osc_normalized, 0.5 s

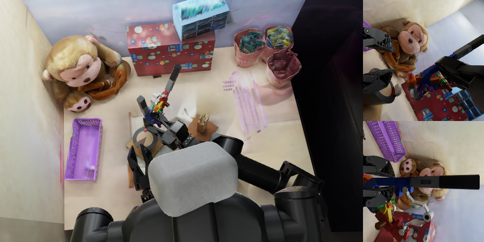R 426 116 229, 69 67 -27, 70 -72 2, 18. L 345 174 130, 97 19 13, 23 -82 -53, 35. Camera 6 15 1266, 35 -2 -93, -10 -99 -2

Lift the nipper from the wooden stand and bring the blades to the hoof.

[0.003, 0.042, -0.047, 0.026, 0.010, 0.004, 1.00, 0.000, 0.000, 0.000, 0.000, 0.000, 0.000, 0.22]
